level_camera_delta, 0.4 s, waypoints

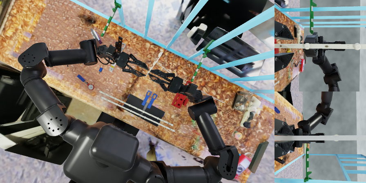R 73 682 80, -89 1 45, 45 0 89, 11. L 46 729 93, 89 -1 -45, -45 0 -89, 29. Camera 996, 0 100 -2, 100 0 0

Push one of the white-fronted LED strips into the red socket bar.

R500500500500500500489 L512499494500500500501
